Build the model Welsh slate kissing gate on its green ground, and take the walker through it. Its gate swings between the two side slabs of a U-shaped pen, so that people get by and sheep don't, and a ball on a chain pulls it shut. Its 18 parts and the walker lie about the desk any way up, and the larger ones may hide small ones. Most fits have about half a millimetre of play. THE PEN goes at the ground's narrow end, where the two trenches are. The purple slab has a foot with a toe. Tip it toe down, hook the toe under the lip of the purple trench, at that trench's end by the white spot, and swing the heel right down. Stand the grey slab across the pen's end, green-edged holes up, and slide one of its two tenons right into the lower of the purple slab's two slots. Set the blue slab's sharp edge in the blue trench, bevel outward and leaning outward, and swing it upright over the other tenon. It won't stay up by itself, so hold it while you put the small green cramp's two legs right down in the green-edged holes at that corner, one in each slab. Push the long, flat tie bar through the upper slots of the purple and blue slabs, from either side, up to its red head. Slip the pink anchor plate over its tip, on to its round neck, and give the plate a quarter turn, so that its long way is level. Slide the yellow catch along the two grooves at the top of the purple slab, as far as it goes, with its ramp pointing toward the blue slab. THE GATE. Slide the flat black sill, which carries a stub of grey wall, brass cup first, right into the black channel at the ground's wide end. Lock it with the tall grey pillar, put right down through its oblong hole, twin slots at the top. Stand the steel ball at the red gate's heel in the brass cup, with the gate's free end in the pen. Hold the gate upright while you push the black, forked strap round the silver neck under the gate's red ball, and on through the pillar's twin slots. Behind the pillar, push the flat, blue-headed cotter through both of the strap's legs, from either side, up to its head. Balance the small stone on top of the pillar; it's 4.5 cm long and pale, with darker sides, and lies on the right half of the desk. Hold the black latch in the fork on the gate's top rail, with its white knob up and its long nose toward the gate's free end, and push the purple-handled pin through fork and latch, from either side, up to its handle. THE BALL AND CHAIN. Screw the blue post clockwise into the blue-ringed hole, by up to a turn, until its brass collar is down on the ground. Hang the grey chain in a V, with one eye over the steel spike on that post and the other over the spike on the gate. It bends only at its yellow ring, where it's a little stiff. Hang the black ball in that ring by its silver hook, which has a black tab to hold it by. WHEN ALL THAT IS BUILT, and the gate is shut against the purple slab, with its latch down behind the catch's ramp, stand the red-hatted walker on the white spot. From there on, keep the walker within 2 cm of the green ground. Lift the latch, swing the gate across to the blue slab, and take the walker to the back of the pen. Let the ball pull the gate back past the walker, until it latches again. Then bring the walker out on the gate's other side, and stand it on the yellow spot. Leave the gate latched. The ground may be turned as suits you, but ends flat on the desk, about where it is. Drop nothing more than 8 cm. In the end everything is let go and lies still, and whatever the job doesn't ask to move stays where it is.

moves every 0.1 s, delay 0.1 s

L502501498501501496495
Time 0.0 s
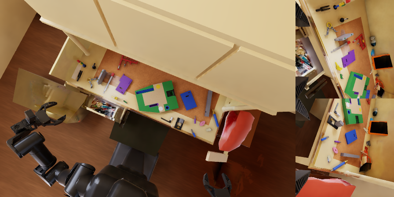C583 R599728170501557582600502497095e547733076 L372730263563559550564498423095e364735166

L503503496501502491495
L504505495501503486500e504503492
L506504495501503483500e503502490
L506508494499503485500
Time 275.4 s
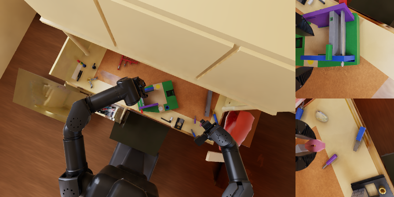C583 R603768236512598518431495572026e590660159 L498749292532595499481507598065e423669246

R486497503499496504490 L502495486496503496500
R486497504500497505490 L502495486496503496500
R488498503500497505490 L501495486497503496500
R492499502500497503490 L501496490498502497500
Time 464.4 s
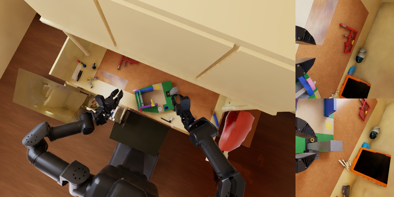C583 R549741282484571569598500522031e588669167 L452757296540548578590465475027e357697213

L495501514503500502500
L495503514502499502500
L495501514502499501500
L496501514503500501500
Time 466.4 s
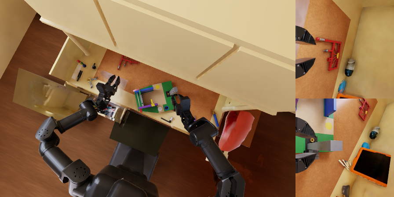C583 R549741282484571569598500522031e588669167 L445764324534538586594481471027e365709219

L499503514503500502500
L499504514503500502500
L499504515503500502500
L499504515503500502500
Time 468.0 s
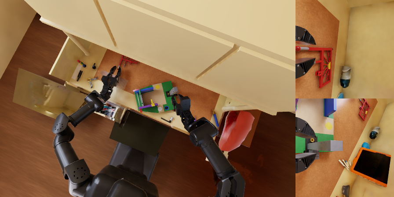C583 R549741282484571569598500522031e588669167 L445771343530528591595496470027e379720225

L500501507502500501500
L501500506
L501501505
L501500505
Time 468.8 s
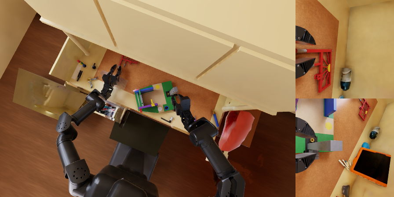C583 R549741282484571569598500522031e588669167 L445773347529527592596497471027e383722226

L501500503
L501499503
L501499503
L501500503
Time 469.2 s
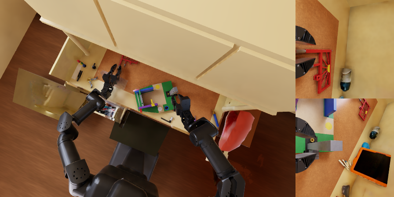C583 R549741282484571569598500522031e588669167 L445774348529527592596497471027e384723227

L501500503
L501500503
L501500503
L501500503
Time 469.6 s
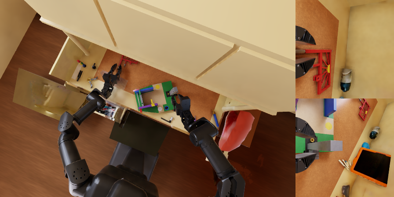C583 R549741282484571569598500522031e588669167 L445774349529527592596497471027e385723227

L501499503
L501499503
L500499502
hold
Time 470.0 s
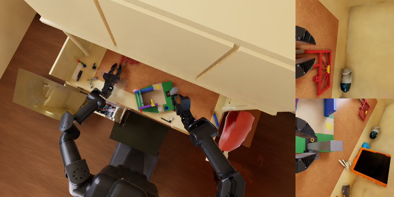C583 R549741282484571569598500522031e588669167 L445775350529527592596497471027e386724227

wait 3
L502500505
L503501508
L504502509
L503502509
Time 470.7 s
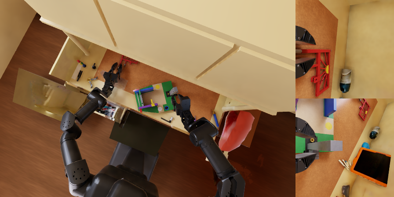C583 R549741282484571569598500522031e588669167 L446775352529527592595497470027e388724228

L503501508
L502500506
L502501506
L502501506
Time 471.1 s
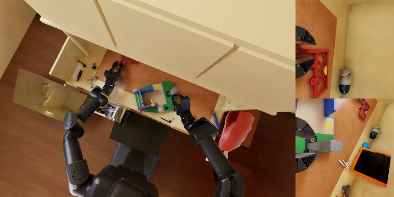C583 R549741282484571569598500522031e588669167 L447776355529527592595497470027e392725230

L502501505
L501501505
L502501504
L501500504
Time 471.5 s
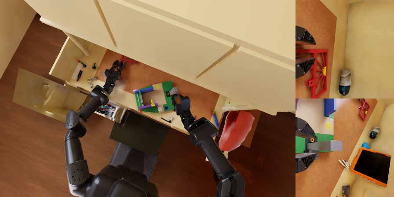C583 R549741282484571569598500522031e588669167 L448776357529527592595497470027e395725231

L501500504
L501501504
L502501503
L502500503
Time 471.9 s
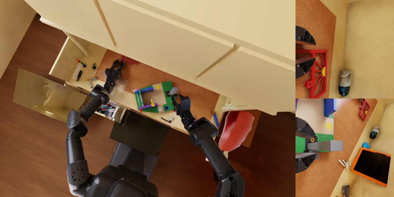C583 R549741282484571569598500522031e588669167 L448777358529527592595497470027e397725231

L501500503
L501500503
L501501503
L502500503
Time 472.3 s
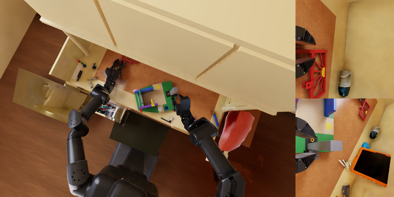C583 R549741282484571569598500522031e588669167 L449777359529527592595497470027e399726232

L501500503
L501500504
L501500503
L501499502500500501473
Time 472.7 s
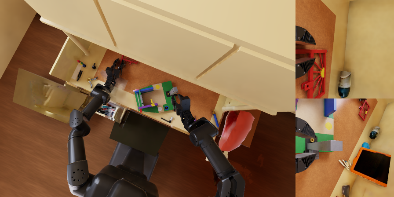C583 R549741282484571569598500522031e588669167 L449777360529527592595497470027e401726232

L501499501500501501473
L500500500500500500482
L500500500500500500492
L500500500500500500492
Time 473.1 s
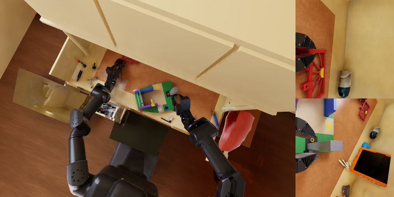C583 R549741282484571569598500522031e588669167 L449777361529527592595498470009e401725233

L500500500500500500492
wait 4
L500494500
L500488500
L500490500
L501488501
L500486500
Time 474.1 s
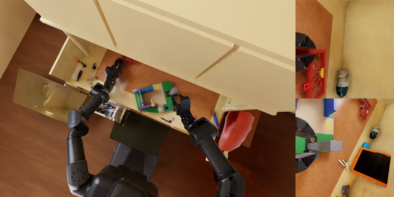C583 R549741282484571569598500522031e588669167 L449774360529528592595498470009e398724233

L500482501
L501486501
L501486501
L500485501
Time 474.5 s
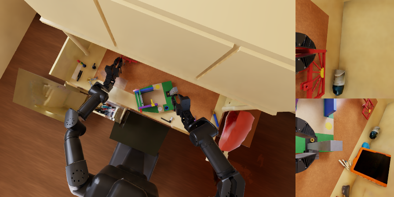C583 R549741282484571569598500522031e588669167 L449769360529528591595498470009e395722233

L500488502
L501494501
hold
hold
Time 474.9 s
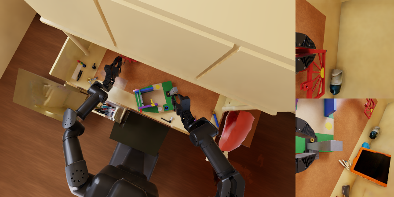C583 R549741282484571569598500522031e588669167 L450766361530527592595498470009e393720233

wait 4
L500493499500501500492
L501488497500502501492
L502485497500503501492
L504486496500503501492
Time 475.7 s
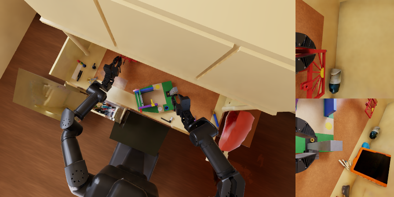C583 R549741282484571569598500522031e588669167 L449763360531528591595499468009e391719233

L504487494500505502492
L505487492500507502492
L504488492500508503492
L505489492500508503492
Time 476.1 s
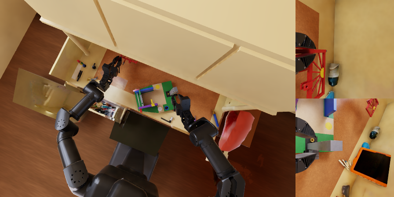C583 R549741282484571569598500522031e588669167 L451758357537529588592501461009e386715232

L504489493500507503492
L505490492500506503492
L505490491501506503492
L506490490500507502492
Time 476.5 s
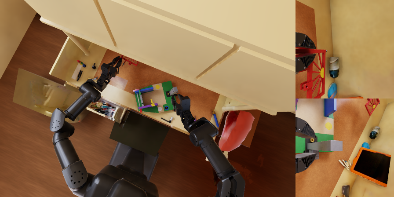C583 R549741282484571569598500522031e588669167 L453753354544531584588505452009e382711232

L505491490500507502492
L505489491500506503492
L505491491500505503492
L507490491500505502492
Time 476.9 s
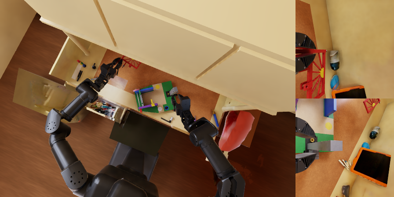C583 R549741282484571569598500522031e588669167 L454750350550533580583508445009e378708231

L507493489500506502492
L507492489500506502492
L505492490500505502492
L506491490500505502492e495499496
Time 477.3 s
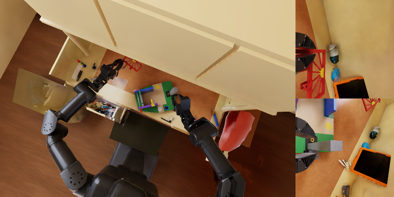C583 R549741282484571569598500522031e588669167 L457746346556534576578510438009e376705230

L506492489500506502492
L506493489500505502492
L505495490500504502492
L508492489500505502492
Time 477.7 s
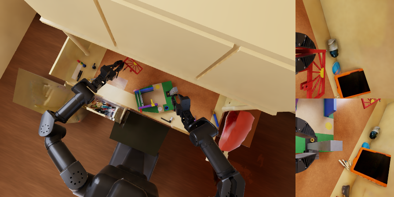C583 R549741282484571569598500522031e588669167 L459743342560536571573512433009e373704229

L507493488500505502492
L507492489500505502492
L507494489500505502492
L507492489500505502492
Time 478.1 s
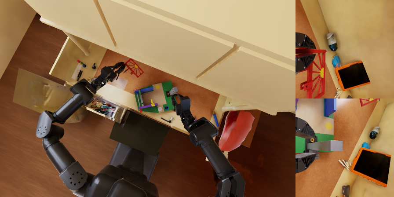C583 R549741282484571569598500522031e588669167 L462740337564538567568514428009e372702228

L506494488500505502492
L505494491500504502492
L506496490500504502492
L507494489500505502492
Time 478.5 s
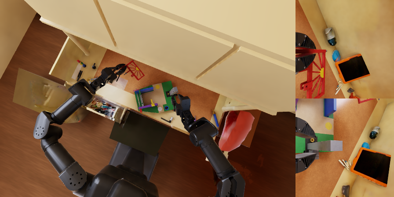C583 R549741282484571569598500522031e588669167 L465737333567540563563516424009e371700228

L507495488500505502492
L507494489500504501492
L508495488500505502492
L508495488500505502492
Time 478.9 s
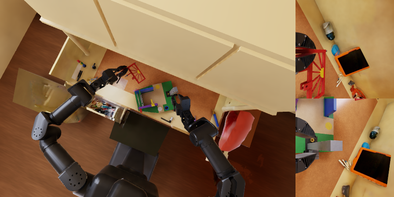C583 R549741282484571569598500522031e588669167 L467735328570542558557517420009e370699227

L507494488500504502492
L507495488500504502492
L507495488500505501492
L507496488500505501492
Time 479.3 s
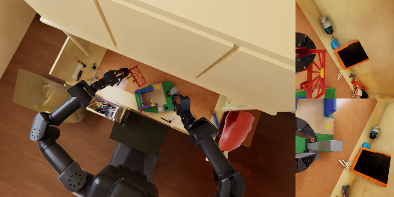C583 R549741282484571569598500522031e588669167 L470733323572543554551518416009e369697227

L507496489500504502492
L508496488500504502492
L508495488500505502492
L508496488500505502492
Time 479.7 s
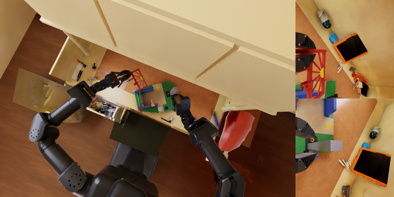C583 R549741282484571569598500522031e588669167 L473731319575545549545519413009e369696227

L508495488501504502492
L508496487500504502492
L507497488500505502492e501504500
L508497488500505502492e501504500
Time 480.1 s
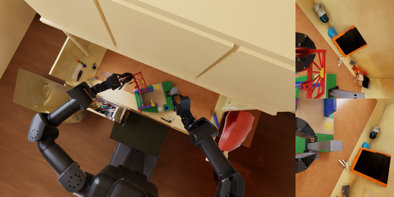C583 R549741282484571569598500522031e588669167 L476729314576547544539521410009e369695227

L509498487499504501492
L509498486500504501492
L509496487500505501492
L509497488500505502492
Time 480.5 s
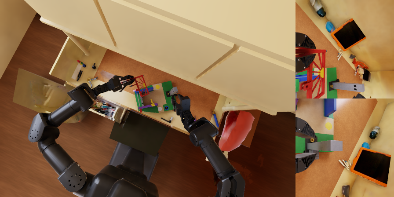C583 R549741282484571569598500522031e588669167 L480728309578549539533521408009e369696227

L509497489500504502492
L509497487500505502492
L509498487500505502492
L509498488500504502492
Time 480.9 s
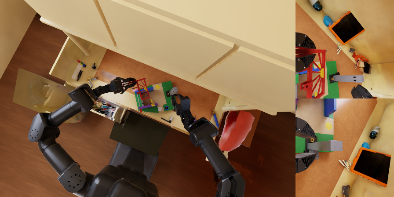C583 R549741282484571569598500522031e588669167 L483726304579551534527522406009e370695228

L510499487500505502492
L510499487500505501492
L509499487500505501492
L509499487500505502492
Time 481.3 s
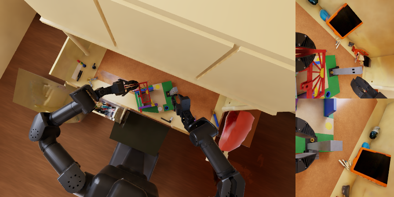C583 R549741282484571569598500522031e588669167 L486726299580553529520522405009e371695229

L509499487500505502492
L509499487500505502492
L509500488500504502492
L510500487500505502492
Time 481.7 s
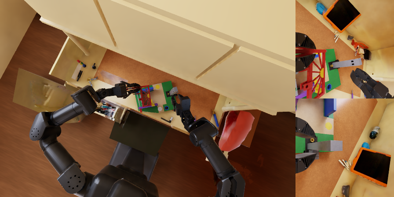C583 R549741282484571569598500522031e588669167 L489725294580555524513523404009e372694230

L510500486500505502492
L509500487500505502492e506506504
L509500487500505502492e507506504
L510501487499505501492
